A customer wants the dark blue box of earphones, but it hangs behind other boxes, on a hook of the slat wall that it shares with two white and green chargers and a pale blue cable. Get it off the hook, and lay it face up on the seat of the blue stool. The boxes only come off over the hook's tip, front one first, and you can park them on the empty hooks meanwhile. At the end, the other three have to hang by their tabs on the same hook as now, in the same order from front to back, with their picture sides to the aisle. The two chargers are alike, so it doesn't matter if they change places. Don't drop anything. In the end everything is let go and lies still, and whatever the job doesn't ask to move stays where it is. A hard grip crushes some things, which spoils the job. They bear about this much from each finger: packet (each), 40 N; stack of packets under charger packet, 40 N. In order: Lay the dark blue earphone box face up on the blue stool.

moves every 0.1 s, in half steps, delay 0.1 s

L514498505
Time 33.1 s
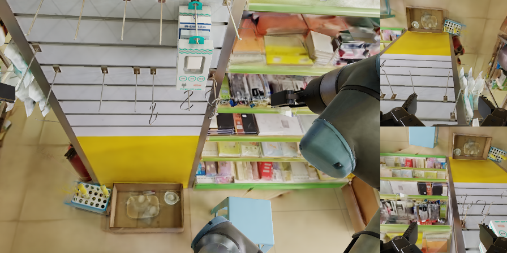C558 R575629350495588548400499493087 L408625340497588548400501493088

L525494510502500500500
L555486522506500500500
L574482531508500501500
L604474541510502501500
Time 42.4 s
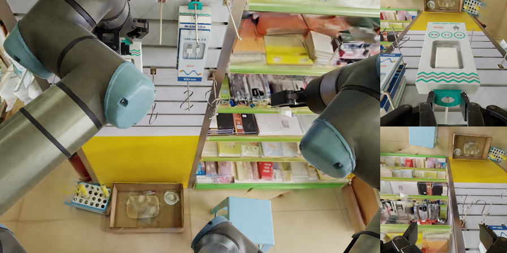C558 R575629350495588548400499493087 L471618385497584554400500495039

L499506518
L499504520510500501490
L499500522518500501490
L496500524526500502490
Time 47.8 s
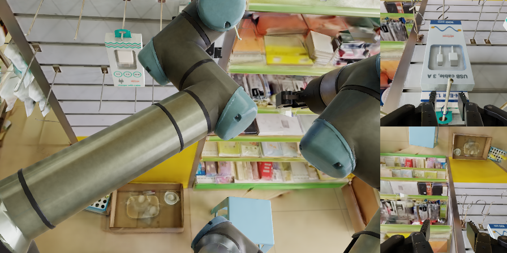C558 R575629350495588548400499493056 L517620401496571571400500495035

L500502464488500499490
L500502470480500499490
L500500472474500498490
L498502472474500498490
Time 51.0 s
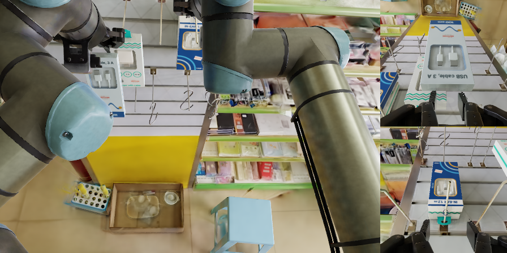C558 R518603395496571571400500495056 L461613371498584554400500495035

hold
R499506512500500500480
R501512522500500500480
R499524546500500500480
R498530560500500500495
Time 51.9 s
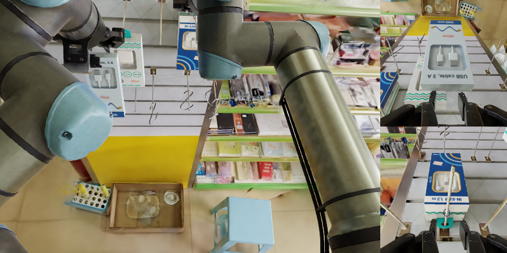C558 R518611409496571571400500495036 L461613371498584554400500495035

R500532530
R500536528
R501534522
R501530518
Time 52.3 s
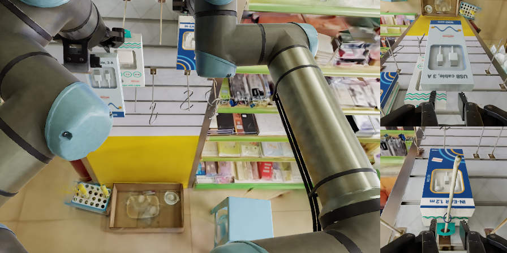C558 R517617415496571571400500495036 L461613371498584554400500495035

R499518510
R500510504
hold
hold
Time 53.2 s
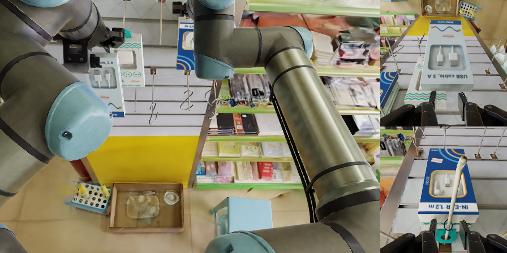C558 R517620416496571571400500495028 L461613371498584554400500495035

R500500500500500500479
R500500500500500500484
R500500500500500500484
R500500500500500500484
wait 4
R500496494
R501492488
R502494470
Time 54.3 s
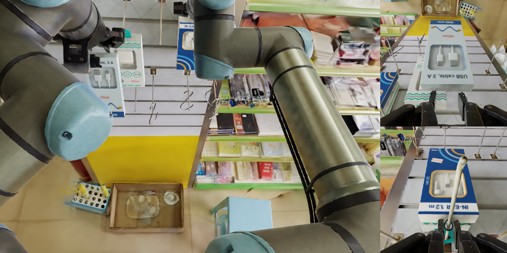C558 R517620416496571571400500495015 L461613371498584554400500495035

R501498456
R500502440
R500500434
R502500432
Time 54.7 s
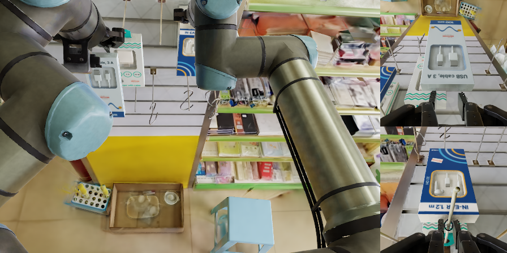C558 R518620408496571570400500495015 L461613371498584554400500495035

R502500434
R501502452496500500490
R500502466492500499490
R500502476482500499490
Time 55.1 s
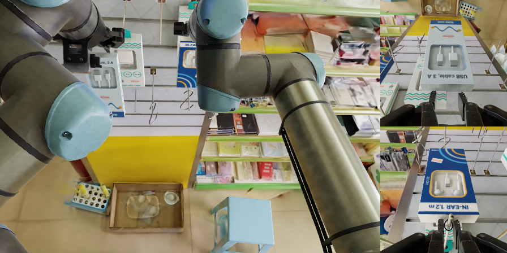C558 R518620397496572570400500495015 L461613371498584554400500495035

R500498472476502498490
R500498474474502500490
R500500476476500500490
R499496480484500499490
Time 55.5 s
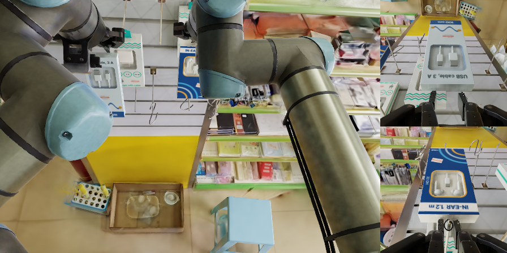C558 R518621392497581559400500495015 L461613371498584554400500495034

R501492482492500499490
R501488482
R501484480
R502482470
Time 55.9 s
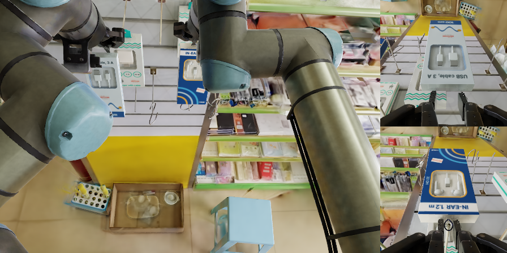C558 R518619389497584554400500495015 L461613371498584554400500495034

R502480462
R509480452
R517480449
R545496457496496500490 L512502503
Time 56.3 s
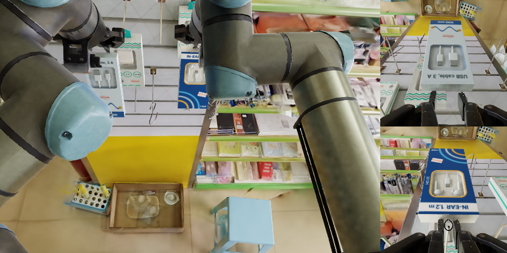C558 R519616382497584554400500495015 L461613371498584554400500495034

R566510468494494498490 L526502504
R600530474492490497490 L554502507
R614534471492490497490 L574502509
R630540468490488499490 L597504512
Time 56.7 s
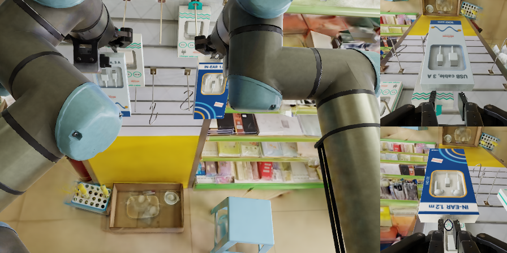C558 R532618376496586551400501491015 L466613372498584554400500495034

R632540469490488499490 L609504515
R634542467490488499490 L619504516
R634542469490488497490 L619504516
R632540469488490497490 L619506516
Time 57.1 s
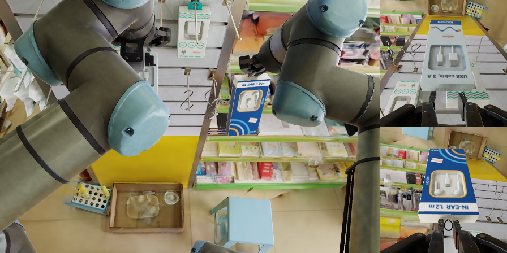C558 R556626370493589545401500483015 L486613375498584554400500495034

R632540469488490497490 L619506516
R614536471490490499490 L615506515
R598532476492490499490 L607504513
R567522484496494500490 L583506513
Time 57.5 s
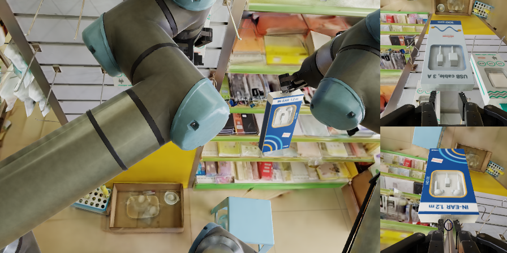C558 R579633364491592538403500477015 L507614378498584554400500495034

R549516489496496500490 L565508514
R522506495 L533512518
R510502499 L517512521
L501508516
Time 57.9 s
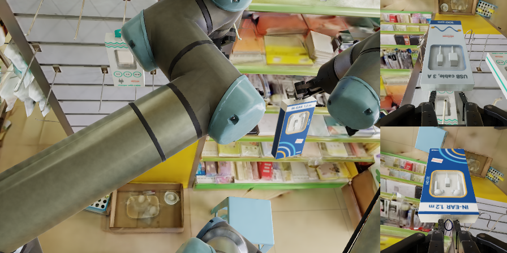C558 R587636363490593536403500474015 L517615380498584554400500495034

L501504508
hold
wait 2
R500514498500498498490 L501506508
R502530496498496496490 L499510516
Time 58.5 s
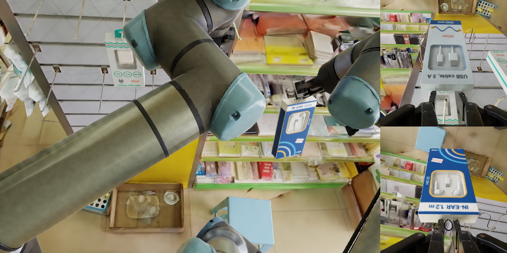C558 R587636363490593536403500474015 L518616382498584554400500495034

R505564490495492492490 L498512524
R505584488491490489490 L496512524
R507620482487484487490 L498514524
R509638481487482485490 L498514524
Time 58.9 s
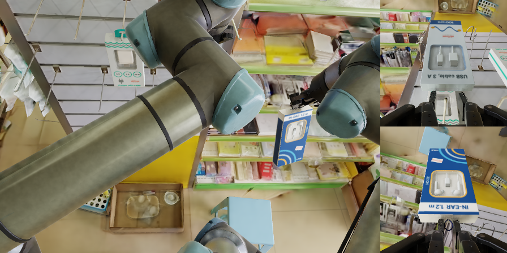C558 R588647361493595532405504469015 L517618386498584554400500495034

R512654477485478483490 L501516522
R512656477485480481490 L499514522
R512656477483478481490 L499510520504500500490
R512658477485480483490 L499508518506500500490
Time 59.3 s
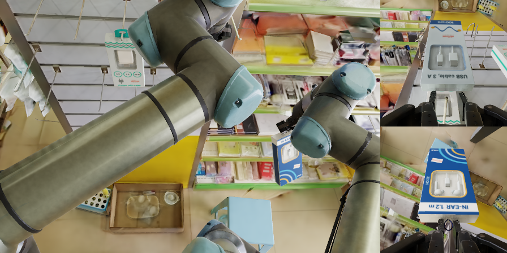C558 R590674357500597523410510457015 L517620390498584554400500495034

R512658477485478483490 L501504522518500501490
R512658477485478483490 L500500528526500502490
R509656479483478481490 L500498528530500502490
R509656481483478481490 L498494526526500502490
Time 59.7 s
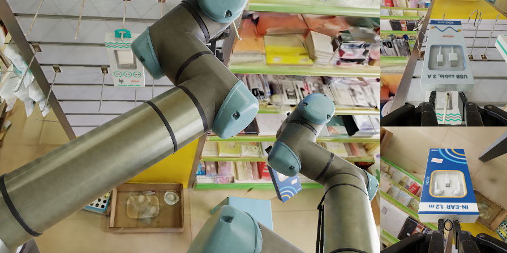C558 R593703353509599514419515444015 L517621394497577564400500495034

R509658483483480481490 L500496530516500501490
R511658483485478483490 L500496538508500501490
R509658487485480483490 L499500548
R509658487485478483490 L499498552
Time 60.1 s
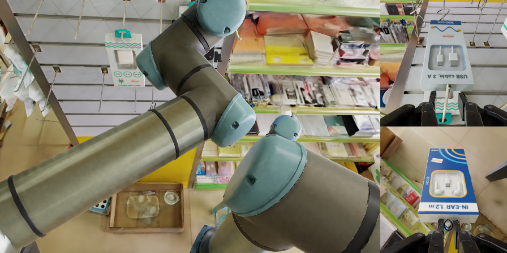C558 R595731351519598506429519432015 L517620400497571571400500495034

R509658491483480481490 L499502542
R509658491483478483490 L500504530
R508658495485480483490 L501506514
R508658495485480483490 L500502506
